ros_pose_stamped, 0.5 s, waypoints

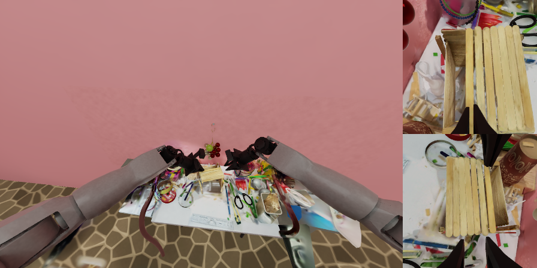R 585 -67 176, 5 66 -75, 96 17 21, 20. L 597 59 140, 13 -71 -69, -98 -18 0, 4. Base. Camera 157 58 755, 76 0 -65, 1 -100 0
right_pose: {position: {x: 0.5855, y: -0.0669, z: 0.1760}, orientation: {x: -0.576, y: -0.739, z: -0.293, w: 0.194}}
right_gripper: {position: 0.0197}
left_pose: {position: {x: 0.5968, y: 0.0585, z: 0.1397}, orientation: {x: 0.707, y: -0.589, z: 0.300, w: 0.252}}
left_gripper: {position: 0.0039}
base: {forward: 0.0000, left: 0.0000, turn_left: 0.000}

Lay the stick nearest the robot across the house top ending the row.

right_pose: {position: {x: 0.5538, y: -0.0853, z: 0.1938}, orientation: {x: -0.618, y: -0.713, z: -0.230, w: 0.238}}
right_gripper: {position: 0.0760}
left_pose: {position: {x: 0.6076, y: 0.0421, z: 0.1410}, orientation: {x: 0.708, y: -0.599, z: 0.303, w: 0.218}}
left_gripper: {position: 0.0000}
